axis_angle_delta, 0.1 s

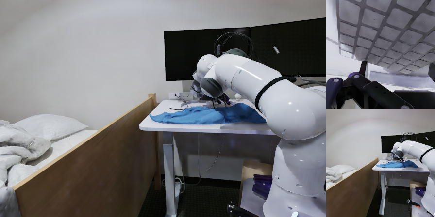R 752 314 12, 46 -50 -73, 62 77 -14, 88. Camera -525 116 300, 84 48 -24, 49 -87 -5

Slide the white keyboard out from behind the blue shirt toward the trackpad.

position: -0.7 -0.3 0.0; rotation: -0.97 0.08 -0.23 0.3
